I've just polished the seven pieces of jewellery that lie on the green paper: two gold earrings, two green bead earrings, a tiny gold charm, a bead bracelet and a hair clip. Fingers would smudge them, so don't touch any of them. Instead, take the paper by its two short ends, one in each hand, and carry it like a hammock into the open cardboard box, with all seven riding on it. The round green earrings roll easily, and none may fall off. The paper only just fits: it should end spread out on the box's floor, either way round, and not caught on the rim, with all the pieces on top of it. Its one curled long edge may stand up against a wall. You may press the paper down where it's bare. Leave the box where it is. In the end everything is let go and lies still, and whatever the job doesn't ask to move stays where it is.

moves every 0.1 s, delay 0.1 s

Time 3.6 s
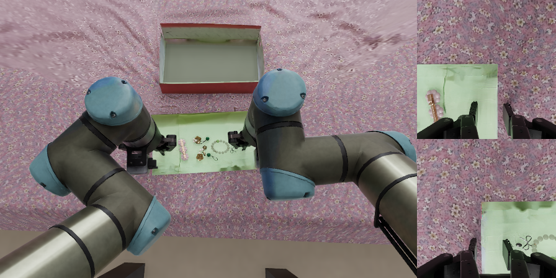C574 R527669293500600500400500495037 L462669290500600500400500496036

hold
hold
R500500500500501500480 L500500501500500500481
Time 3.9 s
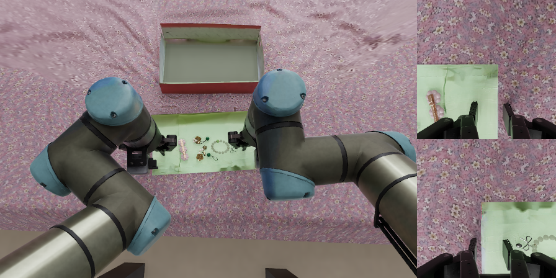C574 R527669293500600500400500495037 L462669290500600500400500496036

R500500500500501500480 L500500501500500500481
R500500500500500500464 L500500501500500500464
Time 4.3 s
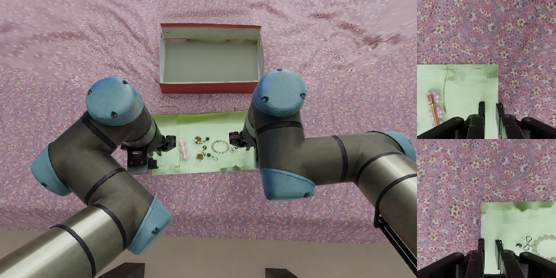C574 R527669293500600500400500496013 L462669290500600499400500496013

R500500500500500500492 L500500500500500499491
R500500500500500500492 L500500500500500500491
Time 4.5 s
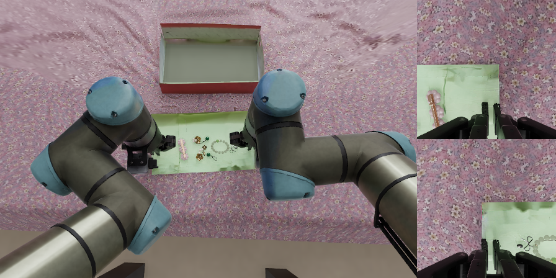C574 R527669293500600500400500496009 L462669290500600499400500496009

R500500500500500500492 L500500500500500500491
hold
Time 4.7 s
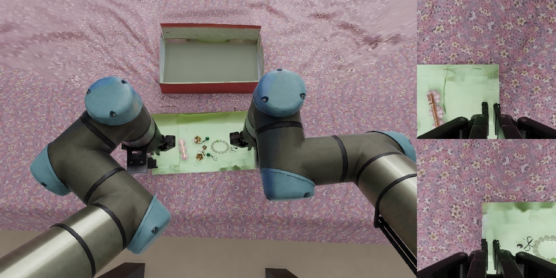C574 R527669293500600500400500496009 L462669290500600499400500496009

hold
hold
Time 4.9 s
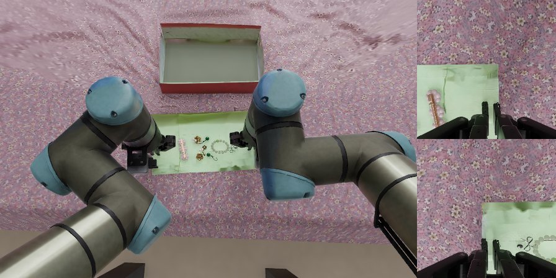C574 R527669293500600500400500496009 L462669290500600499400500496008

hold
hold
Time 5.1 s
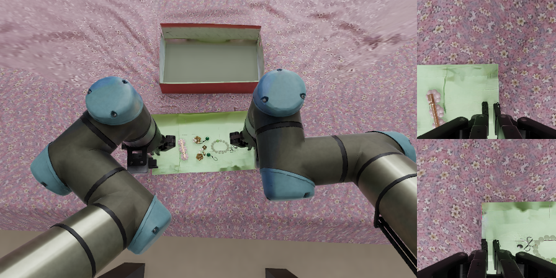C574 R527669293500600500400500496009 L462669290500600499400500496008

R500497500 L500497500
R500494500 L500493500
R499485501 L501484500
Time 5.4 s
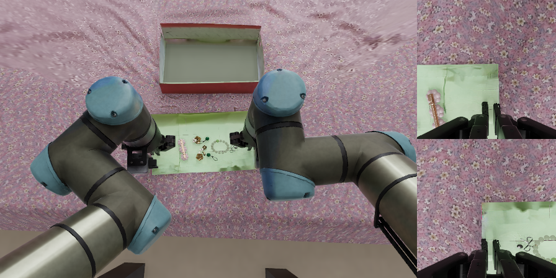C574 R527669293500600500400500496009 L462668290500600499400500496009

R499478501 L501478500
R499468501 L501469500
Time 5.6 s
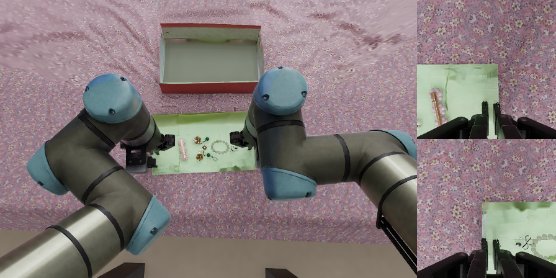C574 R527666293500600499400500496009 L462666290500600499400500496009

R500463501 L501464500
R500458505 L501460504
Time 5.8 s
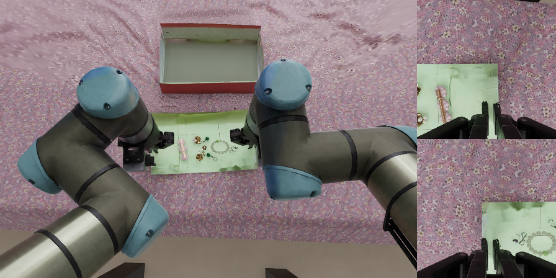C574 R527661293500600499400500496009 L463660290500600499400500496009

R500458508 L501459507
R501458515 L500459516
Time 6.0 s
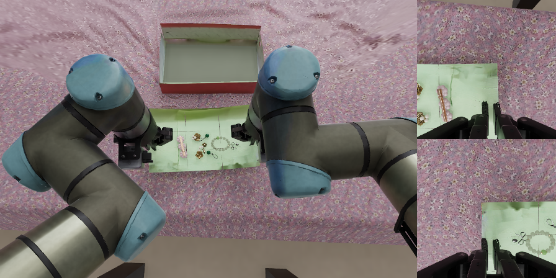C574 R526653294500600499400500496009 L463653291500600499400500496009

R501459521 L500459521
R502465531 L501465532
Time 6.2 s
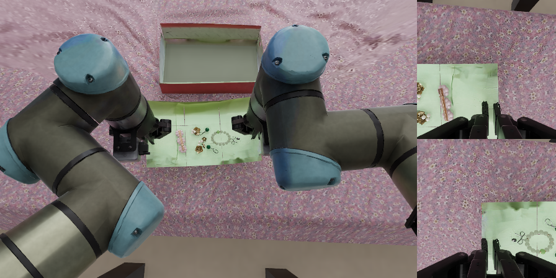C574 R526646296500600499400500496009 L463646294500600499400500496009

R502470537500501500492 L501471537500501500491
R504481546 L502482548
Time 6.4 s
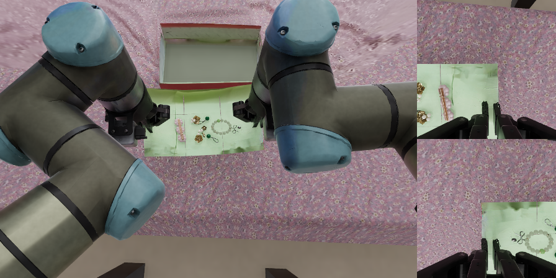C574 R526641300500600500400500496009 L463640297500600500400500496009

R504487551500502500492 L502488553500502500491
R504495558 L502496561
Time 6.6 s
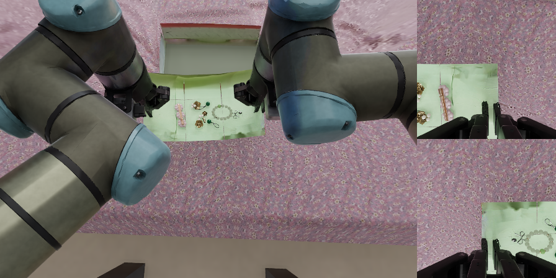C574 R527636310500600500400500497009 L464636308500600500400500497009

R504498561 L502498564
R504500561500501500492 L502501564500501500491
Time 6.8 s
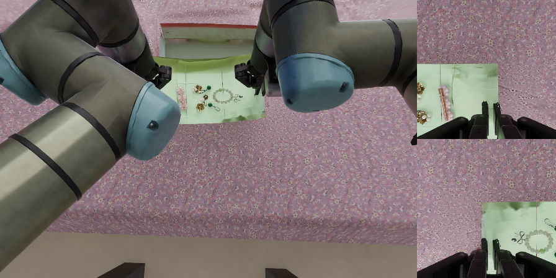C574 R528635318500600500400500498009 L464635316500600500400500498009

R504501558 L502501561
R503501550500502500492 L501501552500502500492
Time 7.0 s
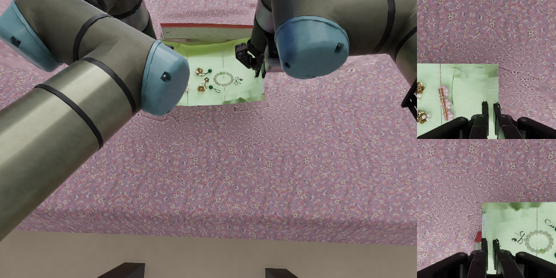C574 R528635331500600500400500498009 L465635331500600500400500498009

R503501544 L501501546
R503501534 L501501535
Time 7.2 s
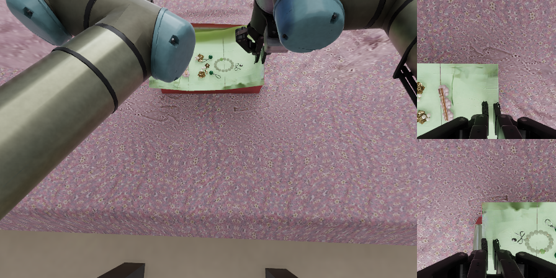C574 R529635340500600500400500499009 L465635340500600500400500499009

R503501529 L501501530
R502501519 L500501520
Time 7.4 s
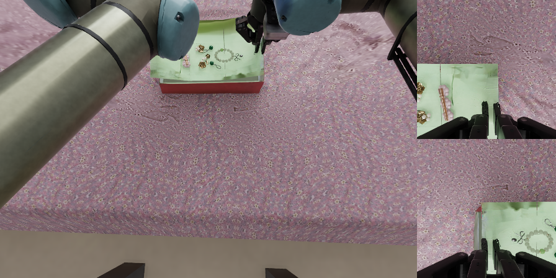C574 R529635346500600500400500500009 L466635346500600500400500500009

R501500514 L499501514
R501500506 L499501506
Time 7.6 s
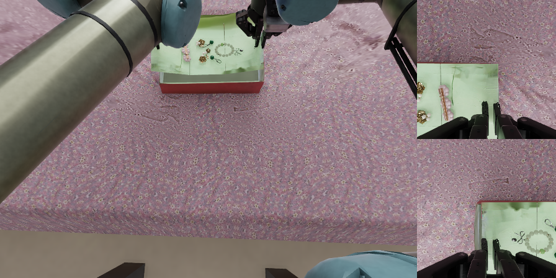C574 R529635350500600500400500500009 L466635350500600500400500500009

R501500503 L499501503
hold
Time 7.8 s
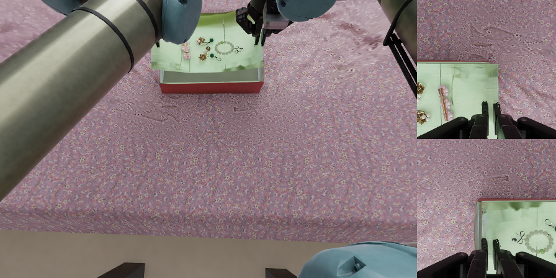C574 R529635351500600500400500500009 L466635351500600500400500500009

hold
hold
hold
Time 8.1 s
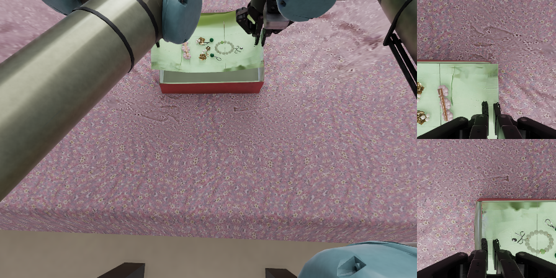C574 R529635351500600500400500500009 L466635351500600500400500500009

hold
hold
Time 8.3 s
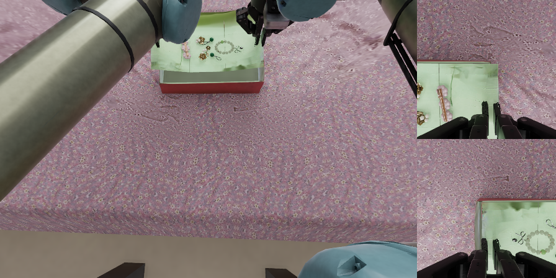C574 R529635351500600500400500500009 L466635351500600500400500500009

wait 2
R500505500500501499492 L500503500
R500509501 L501505500
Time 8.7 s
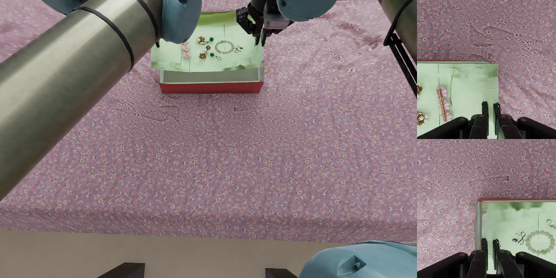C574 R529635351500600500400500500009 L466635351500600500400500500009

R499518501500501496492 L501513500
R499523500500500495492 L500519500
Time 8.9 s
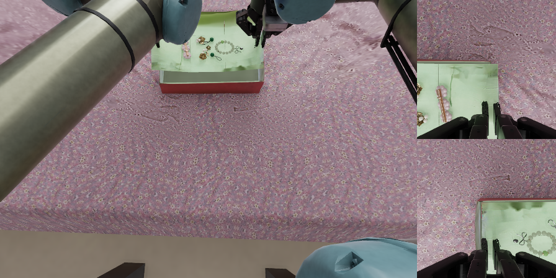C574 R530637351501600500400501501009 L466636351500600500400500500009

R498530500500500493492 L500526499
R499533500500500493492 L500527499
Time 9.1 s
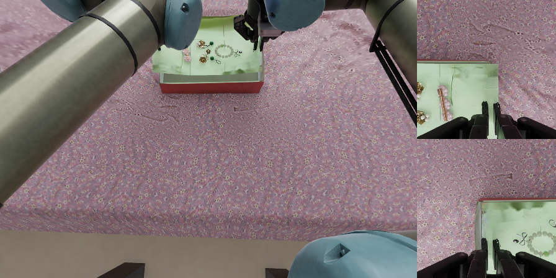C574 R529641351505600500400505501009 L466640351500600500400500500009

R497534501500500492492 L500527499
R498533500500500491492 L500525500
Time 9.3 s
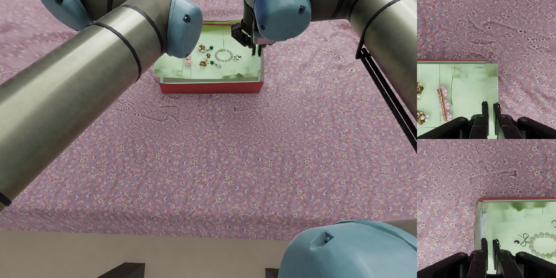C574 R529648351509600500400509501009 L466644351500600500400500500009

R497530500500500491492 L500521500
R498529500500500491492 L500517499
